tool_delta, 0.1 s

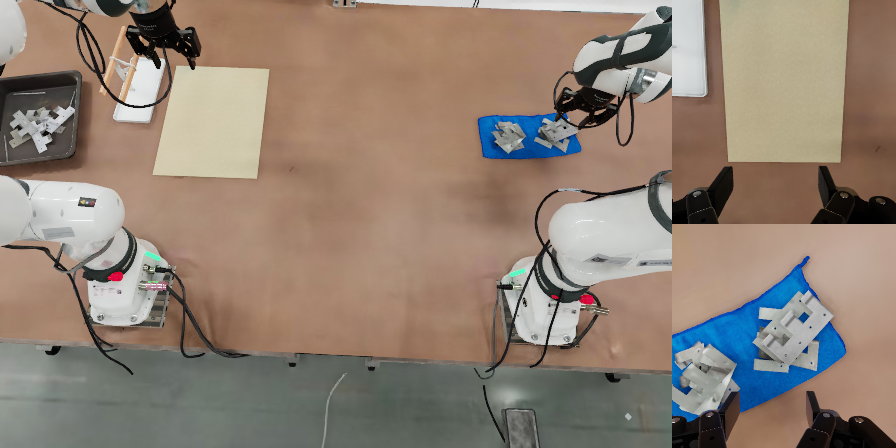R 656 941 686, -4 100 2, 93 4 -37, 62. L -357 761 698, 0 100 -1, 100 -1 -2, 76. Camera 1067, 2 93 37, 100 -2 0

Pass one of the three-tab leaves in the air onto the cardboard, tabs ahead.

R530512514505498530501 L500500500500500500499
